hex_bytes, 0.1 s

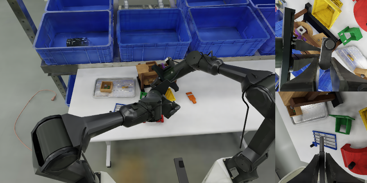R 75 577 500, -67 74 7, 71 66 -25, 8. L 73 540 424, 15 64 75, -64 65 -42, 15. Camera 733, 0 78 63, 100 0 0

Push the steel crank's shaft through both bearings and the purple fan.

80883578C8458757C9FFF800800800800800800BE2
